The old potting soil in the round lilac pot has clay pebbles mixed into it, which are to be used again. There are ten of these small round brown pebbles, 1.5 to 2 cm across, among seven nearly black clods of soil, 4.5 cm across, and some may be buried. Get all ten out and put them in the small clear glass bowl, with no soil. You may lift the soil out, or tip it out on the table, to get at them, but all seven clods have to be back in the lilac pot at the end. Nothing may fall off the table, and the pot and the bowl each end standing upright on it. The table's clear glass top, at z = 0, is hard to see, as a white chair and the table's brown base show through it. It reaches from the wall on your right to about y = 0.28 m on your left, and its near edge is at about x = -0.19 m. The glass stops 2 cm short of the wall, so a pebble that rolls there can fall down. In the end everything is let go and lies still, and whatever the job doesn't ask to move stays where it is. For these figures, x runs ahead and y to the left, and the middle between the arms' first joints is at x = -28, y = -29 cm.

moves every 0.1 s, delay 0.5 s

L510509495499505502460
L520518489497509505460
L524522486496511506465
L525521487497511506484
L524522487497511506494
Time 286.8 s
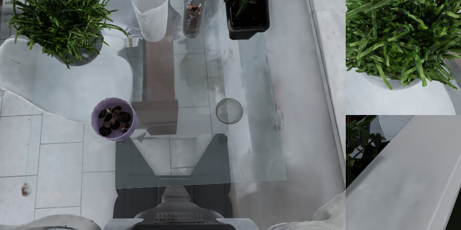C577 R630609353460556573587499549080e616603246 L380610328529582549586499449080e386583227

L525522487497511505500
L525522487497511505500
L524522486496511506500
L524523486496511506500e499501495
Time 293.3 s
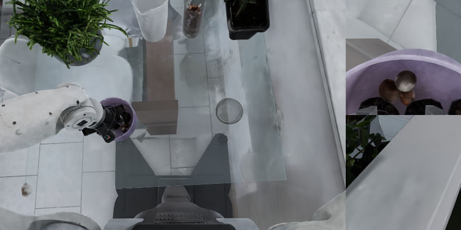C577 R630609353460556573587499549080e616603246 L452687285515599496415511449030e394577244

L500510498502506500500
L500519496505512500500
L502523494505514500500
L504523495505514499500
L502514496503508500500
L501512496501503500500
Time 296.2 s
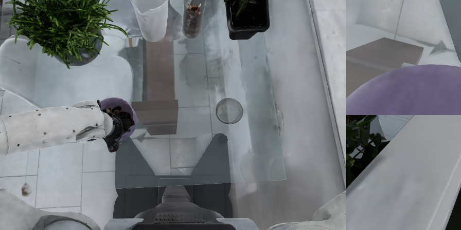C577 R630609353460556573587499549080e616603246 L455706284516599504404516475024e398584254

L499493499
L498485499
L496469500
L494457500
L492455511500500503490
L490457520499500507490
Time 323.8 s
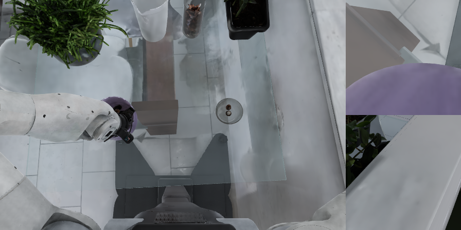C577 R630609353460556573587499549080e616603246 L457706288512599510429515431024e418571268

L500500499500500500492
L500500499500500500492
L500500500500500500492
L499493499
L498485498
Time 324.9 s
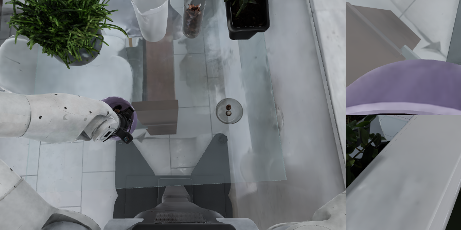C577 R630609353460556573587499549080e616603246 L457701288511599510429515431018e417568265

L487478520498500505490
L497492510
hold
hold
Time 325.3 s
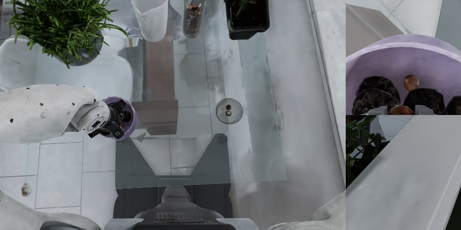C577 R630609353460556573587499549080e616603246 L451685289506600503428506430017e416556255

hold
hold
L514502501500500499490
L528503502500501498490
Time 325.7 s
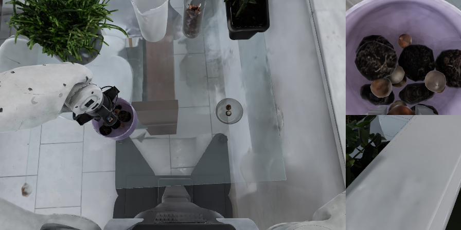C577 R630609353460556573587499549080e616603246 L447677295500600500428500431017e417552253

L535504502500502498490
L535504503500502498490
L535504502501502497490
L535504502501501497490
L535505501500501498490
L535505503500502498490
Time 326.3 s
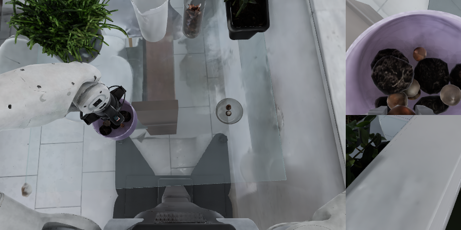C577 R630609353460556573587499549080e616603246 L455678295502600500428501431017e420553256

L535504502500502497490e510511515
L535504502500502497490e510512514
L535504501
L535504502501501498490
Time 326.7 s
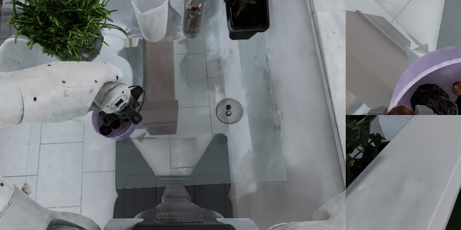C577 R630609353460556573587499549080e616603246 L468679296505600500427504432017e425555261

L535504502501502497490
L535505501500502497490
L535504502
L535504502500501498490
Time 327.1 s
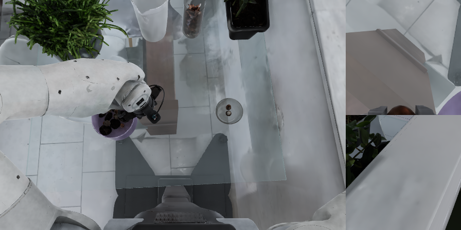C577 R630609353460556573587499549080e616603246 L482681297508600500426506433017e431559267

L535504502500502497490e516514511
L535504502500501497490
L536504501501501498490
L536504501501501498490
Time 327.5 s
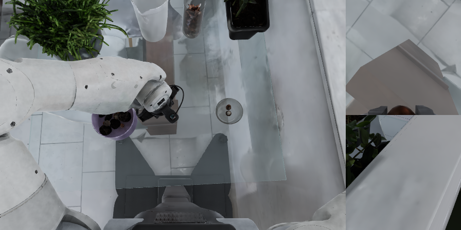C577 R630609353460556573587499549080e616603246 L496682298511599501425509435017e438562272

L536504501500502497490
L535504502500501497490
L535504501500501497490
L535504501
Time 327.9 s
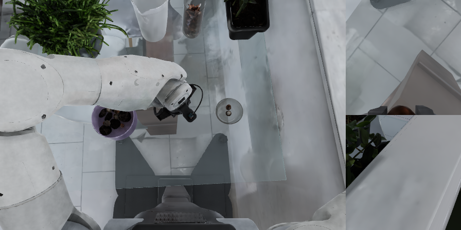C577 R630609353460556573587499549080e616603246 L509683299514599501424512436017e446566276

L534506501500501498490
L535507501500502497490
L534510501500501497490
L533513501500501498490
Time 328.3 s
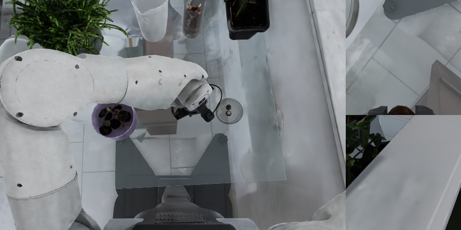C577 R630609353460556573587499549080e616603246 L524685299518598501423515438017e455571278

L519509500
L514511499500501498490
L516514500
L515516499e518511498
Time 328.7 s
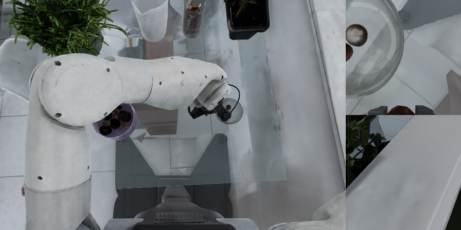C577 R630609353460556573587499549080e616603246 L537687300521598501423517439017e464576280

L509509500e513503497
L504509501
L504510501
L505511499
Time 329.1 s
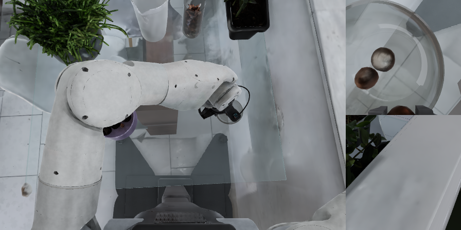C577 R630609353460556573587499549080e616603246 L546692301523597501422520440017e470581280

L504509499
L503507499
L503506500
L503505500
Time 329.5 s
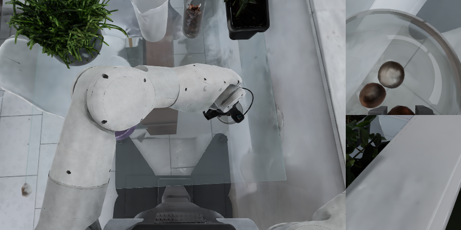C577 R630609353460556573587499549080e616603246 L550697301524597501422519440017e475585279

L502505500e507500498
L503506500e507500497
L502504501
L501502500
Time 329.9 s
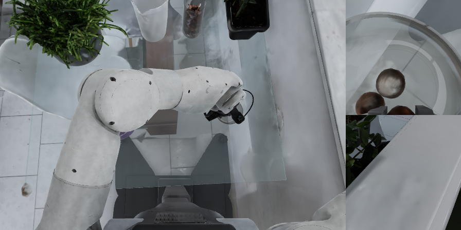C577 R630609353460556573587499549080e616603246 L551699301524597501422519440017e477587279

hold
hold
hold
L500500499500500499514
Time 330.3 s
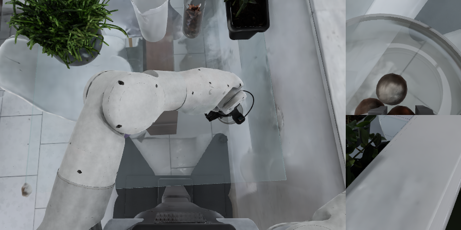C577 R630609353460556573587499549080e616603246 L552701301523597501422519440017e479588278

L500500499500500499513
L494486499500500500508
L489473500
L483469502501500501500
L478472500501501502500
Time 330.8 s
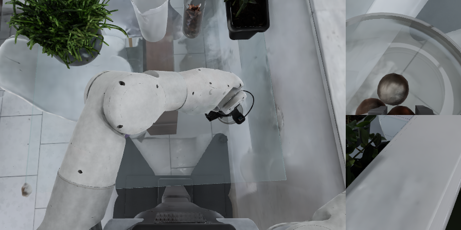C577 R630609353460556573587499549080e616603246 L552701301524597501422520440021e479587278

L473478499502501503500
L470483500503501503500
L467489500503501504500
L465493501504501504500
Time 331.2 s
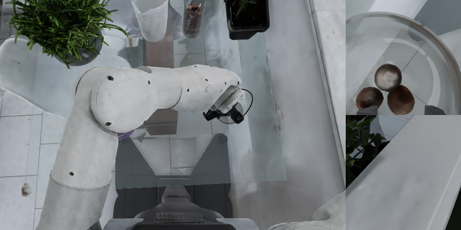C577 R630609353460556573587499549080e616603246 L547694300523597501422519440029e474581278

L465497500504501504500
L464499499503501504500
L464500499503501504500
L464500500503501505500
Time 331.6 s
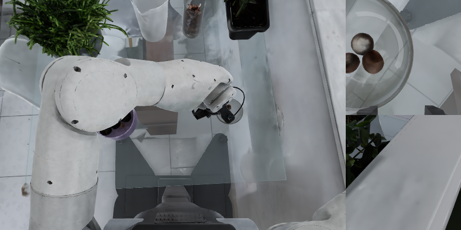C577 R630609353460556573587499549080e616603246 L537687300519598503421517442029e468572278

L464500499503501505500
L465500500503501504500e480493497
L464500499503501504500e479494497
L465500498502501504500
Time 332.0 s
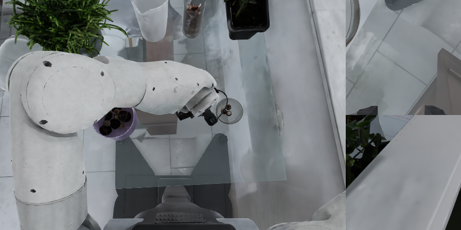C577 R630609353460556573587499549080e616603246 L523686300514599507419515444029e461566276

L465500498503501504500
L465500499503501504500
L464500498503501504500
L465500499503501504500
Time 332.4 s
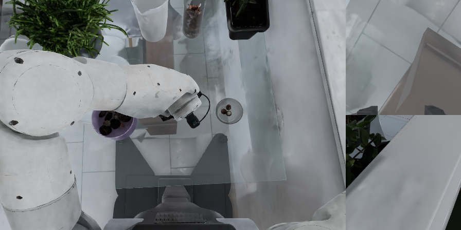C577 R630609353460556573587499549080e616603246 L508687300507599511417512446029e455563274

L465500499503500504500
L465500500503500504500
L464500499503501504500
L465500498503501504500e483496494
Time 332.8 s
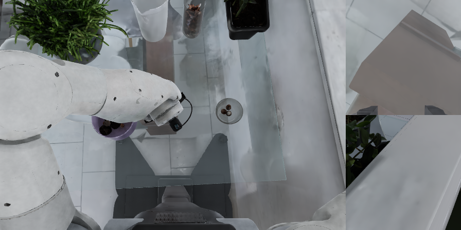C577 R630609353460556573587499549080e616603246 L492687299501599516415509448029e449559272

L465500498502501504500e482497494
L465500498502501504500
L468500498503500504500
L473500498502500503500
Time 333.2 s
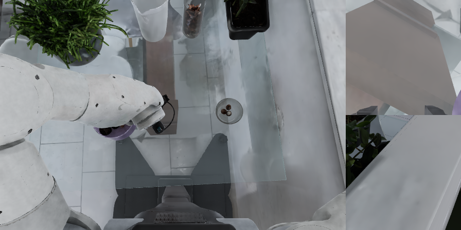C577 R630609353460556573587499549080e616603246 L479687299496598519414506449029e444557270

L479500499501501502500
L488499500
L491500499501500501500
L491500499
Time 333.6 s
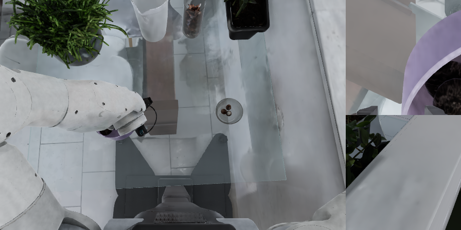C577 R630609353460556573587499549080e616603246 L465688299490597523413503450029e439555267

L490500499501500501500
L492499500
L494499500501501500500
L495499499
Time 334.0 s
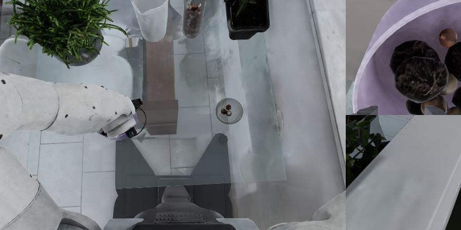C577 R630609353460556573587499549080e616603246 L457688298487596525413501451029e437554266

L495500499501500501500
L496500499
L496500499
L496500499
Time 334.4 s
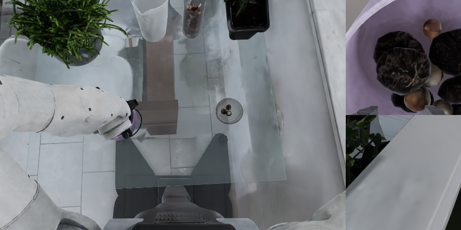C577 R630609353460556573587499549080e616603246 L453688298486596525413500451029e436553265

hold
hold
hold
hold
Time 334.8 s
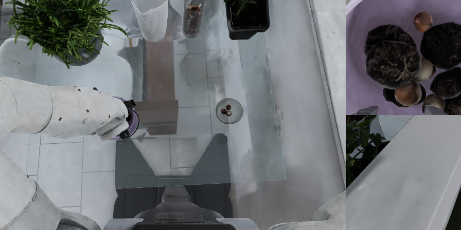C577 R630609353460556573587499549080e616603246 L451688298485595526413500451029e436553265

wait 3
L499503501498496496500
L497507503496491492500
L495506505498491493500
L496507503497491493500
L497508501496490492500
L497506503497492494500
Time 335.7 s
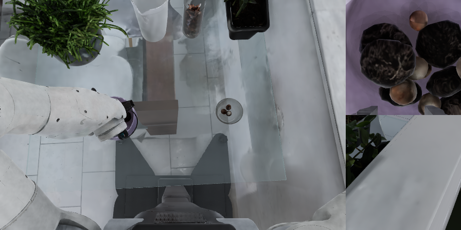C577 R630609353460556573587499549080e616603246 L451688298487596525414501450029e434554265

L498507502498494495500
L498509503498494495500
L498508501498495497500
L499508502
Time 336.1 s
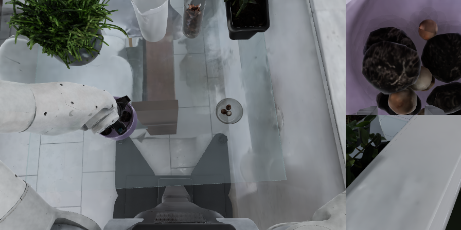C577 R630609353460556573587499549080e616603246 L449691299494598519421507439029e428556264

L500508501
L500508501
L500505501
L500504502
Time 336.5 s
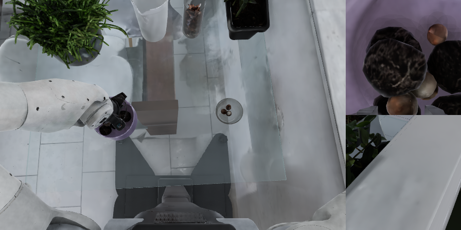C577 R630609353460556573587499549080e616603246 L449693300500599516427511432029e424559264

L501504502
L501505502
L501505502
L500504502
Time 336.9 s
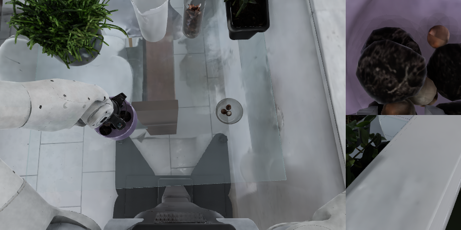C577 R630609353460556573587499549080e616603246 L448696300500599515428511431029e424561266

L500502501
hold
hold
hold
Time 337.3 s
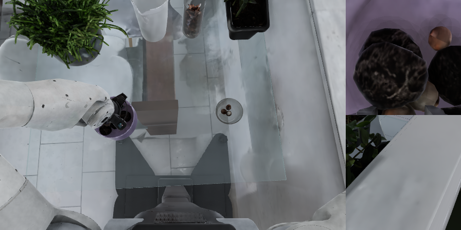C577 R630609353460556573587499549080e616603246 L449698300500599515428511431029e424563267

hold
L500501501500500500480
L500500501500500500480
L501500500500500500490
L501500500500500500492
L500500500500500500492
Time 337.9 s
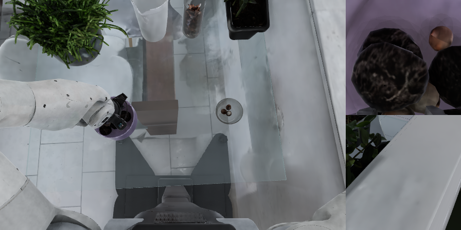C577 R630609353460556573587499549080e616603246 L449699300500599515428511431029e424563267

L500500500500500500492
L500493499
L500486497
L499477497
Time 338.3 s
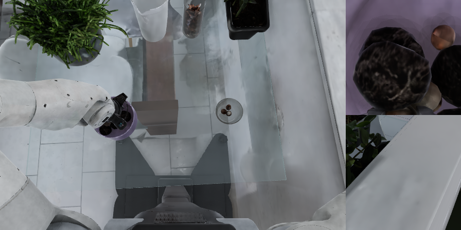C577 R630609353460556573587499549080e616603246 L449699301500599515428511431017e424563267

L498472496
L497470498497500500490
L496470498494500500490
L495469501492499500490
L494469501489499500490e497490487
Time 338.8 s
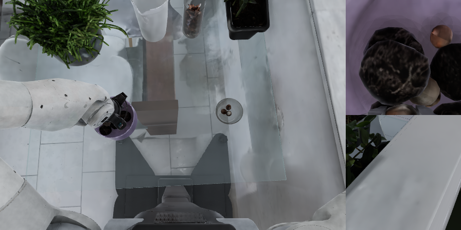C577 R630609353460556573587499549080e616603246 L449694299500599515428510432017e424559264

L497481505494500500490e496496493
L500493506
hold
hold
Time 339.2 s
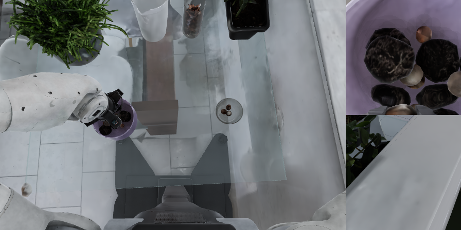C577 R630609353460556573587499549080e616603246 L447682297500600505428504431017e423552258

hold
L514501500500502499490
L528503500500503498490
L535504500500504498490
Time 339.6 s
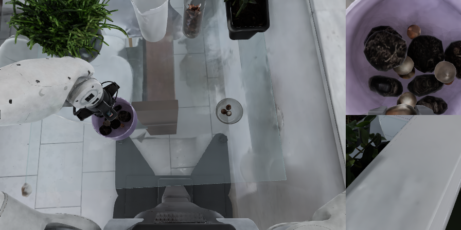C577 R630609353460556573587499549080e616603246 L447677298500600500428500431017e422551255

L535504500501505498490
L535504500501505498490
L535504499500505498490
L535504500500505498490e509508512
L534504501501505498490e509509512
L535504500501505497490
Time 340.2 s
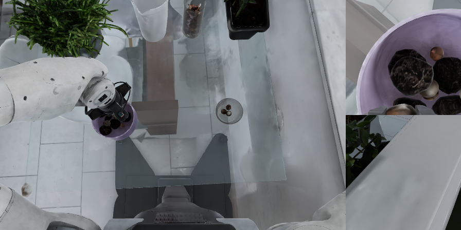C577 R630609353460556573587499549080e616603246 L457678298502600500425502434017e426551259

L535504501501504497490
L534504501501504498490
L535504501501505498490
L535504501500505498490
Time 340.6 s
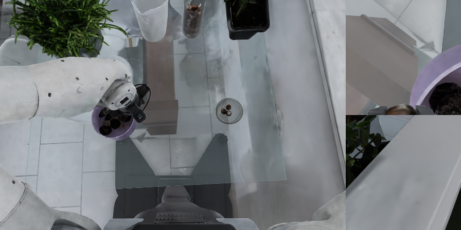C577 R630609353460556573587499549080e616603246 L471679298505600501421504439017e431554263

L535504501500504498490
L535504501501504498490
L535503500501504498490e514512510
L535503500501504497490e514513510
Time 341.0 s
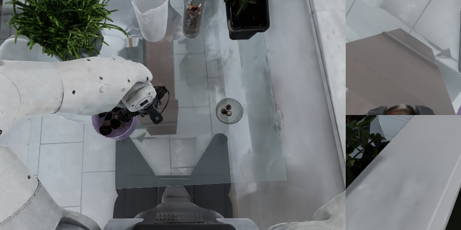C577 R630609353460556573587499549080e616603246 L487681298509600502417508446017e438557268

L535504501500505497490
L534504501500505498490
L535504500501504498490
L535504500501504498490
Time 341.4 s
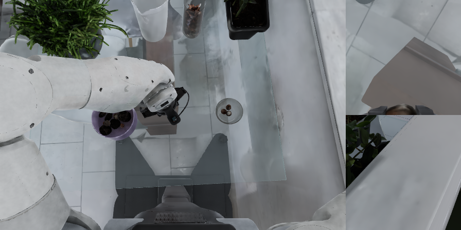C577 R630609353460556573587499549080e616603246 L501682298511599502414511451017e446560272

L535504500501505498490
L535503500500505498490
L535503500500504498490
L535504501501504497490e517516505
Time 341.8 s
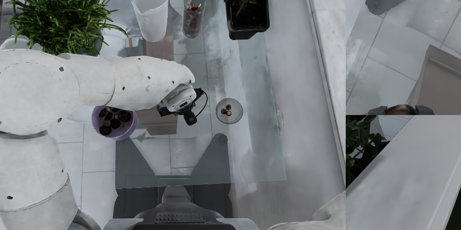C577 R630609353460556573587499549080e616603246 L513683299514599502411514456017e452564275

L535504500500504497490e517516504
L535505500500504498490
L535506500501505498490
L534510499501505498490
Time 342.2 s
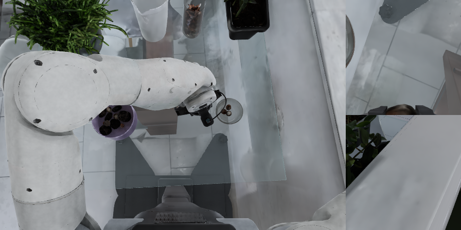C577 R630609353460556573587499549080e616603246 L527685299517599502409517462017e461568277

L532513500500504498490
L519508500
L514511501500502498490
L515514501501503498490
